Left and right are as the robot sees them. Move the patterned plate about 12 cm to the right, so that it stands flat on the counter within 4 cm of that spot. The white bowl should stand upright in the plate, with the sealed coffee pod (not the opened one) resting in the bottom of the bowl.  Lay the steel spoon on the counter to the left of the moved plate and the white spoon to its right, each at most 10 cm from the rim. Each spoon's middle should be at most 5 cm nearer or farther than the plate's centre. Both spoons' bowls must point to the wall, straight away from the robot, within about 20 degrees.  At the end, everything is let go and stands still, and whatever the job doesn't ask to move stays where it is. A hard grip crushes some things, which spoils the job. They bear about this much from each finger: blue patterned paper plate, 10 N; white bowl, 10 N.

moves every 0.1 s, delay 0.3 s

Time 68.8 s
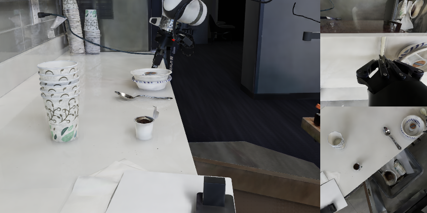C519 R491577578465594497505499400010e604481509

R489509504501501503491
R490509503
R493507502
R495504501
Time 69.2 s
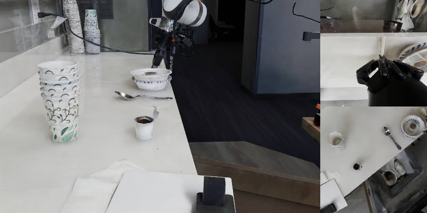C519 R491577578464593498505499400010e603481509

R498501500
hold
hold
R502501500
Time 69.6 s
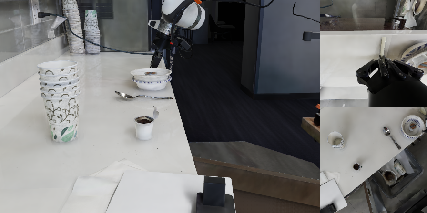C519 R488579579462593498504500400010e602484510

R502501500
R502501500
R502501500
R502500500
R502500500
R502500500
R502500500499500500521
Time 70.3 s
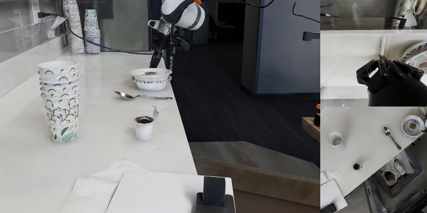C519 R488579579462593499504500400010e602484510

R502500499499500500521
R502500499499500500520
R502498499500500500509
R506484499
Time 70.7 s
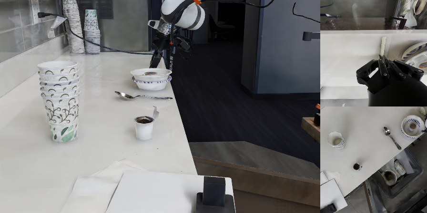C519 R488579579462593499504500400015e602484510

R512470500
R522452499
R532439495
R547434489
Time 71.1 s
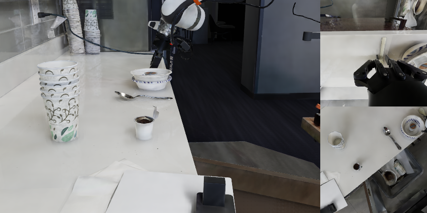C519 R488578580462593499504501400030e603482509

R559434484497499498500
R551453482497499498500
R550463479497499498500
R547470478497499498500
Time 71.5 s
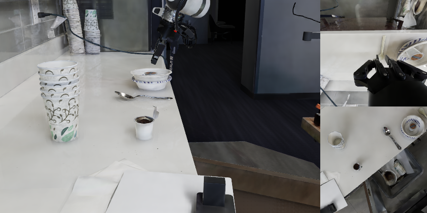C519 R493564582461592501503503400030e607474508

R536481480498499498500
R526487483
R518493486
R512496489
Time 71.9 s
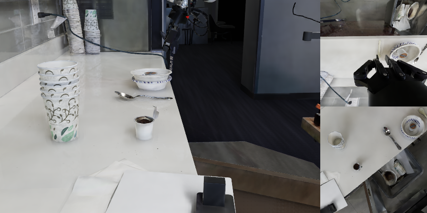C519 R505553580461592500503502400030e615462504

R509497491
R506496493
R504496494
R502496496
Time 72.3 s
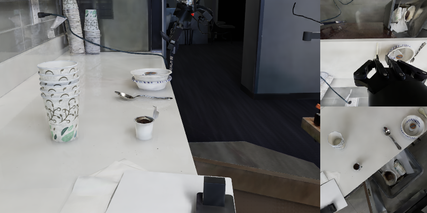C519 R509551578462593499503501400030e619458502

R500498498
hold
hold
R499502501
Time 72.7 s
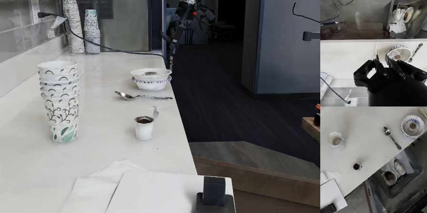C519 R510550576462593499504500400030e620456501

R499502502
R499501502
R499501502
R499501502
R499501502
R499501502
R499501502
R499501502
R499501502
R499501502
R499501502
R498501501
R498500501
R498499501
R498499501
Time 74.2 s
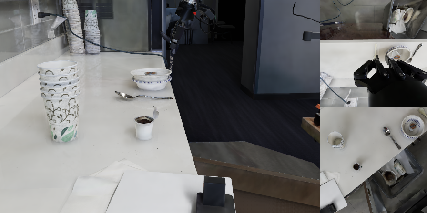C519 R511550576463593499504500400030e620456501

R498499501
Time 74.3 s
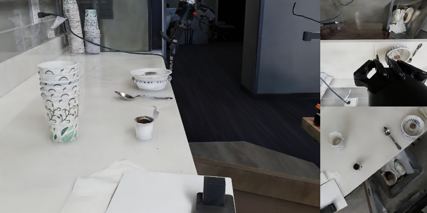C519 R510550576463593499504500400030e620456501

done
